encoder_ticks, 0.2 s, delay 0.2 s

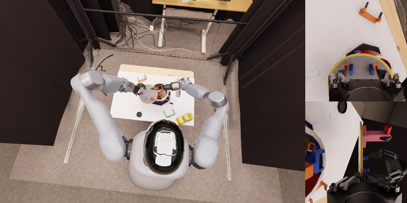R joints 15 68 -94 58 -54 26 47, 512 88 192, -5 93 -37, -34 33 88, 4. L joints -56 -60 137 -98 149 12 -1, 494 161 176, 26 -43 -86, 74 -49 46, 73. Camera -1 42 1400, 31 2 -95, 10 -99 1
2223,2818,982,2704,1435,2349,2584,4,1408,1365,3606,933,3738,2187,2035,73

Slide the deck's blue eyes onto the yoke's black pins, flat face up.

2223,2818,982,2704,1435,2349,2584,0,1321,1402,3641,884,3741,2199,2004,74
